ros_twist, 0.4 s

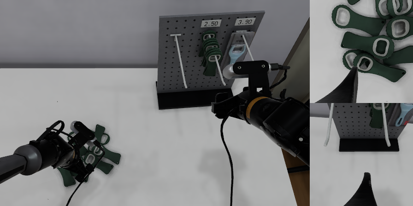R 330 -169 350, 68 6 -73, 8 -100 0, 68. L 275 264 98, 23 13 -97, -61 -75 -24, 98. Camera 7 23 844, 53 -1 -84, -1 -100 1

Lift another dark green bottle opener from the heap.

right_twist: {linear: {x: 0.000, y: 0.000, z: 0.000}, angular: {x: 0.00, y: 0.00, z: 0.00}}
right_gripper: {position: 0.068}
left_twist: {linear: {x: -0.045, y: 0.053, z: 0.061}, angular: {x: -0.53, y: 0.00, z: 1.89}}
left_gripper: {position: 0.100}
